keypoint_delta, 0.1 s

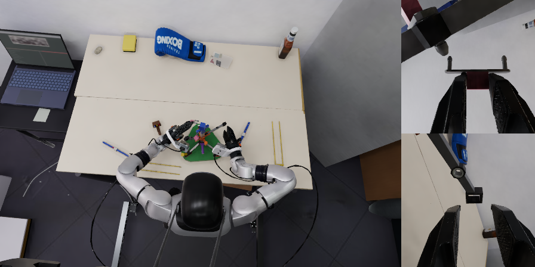R 126 931 343, -26 13 96, 31 -93 21, 30. L -26 881 358, 81 -38 45, 10 84 53, 19. Camera 1079, 1 94 33, 100 -1 0

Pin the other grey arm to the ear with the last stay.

R499503500497499501498490501 L503497501497482489500515510
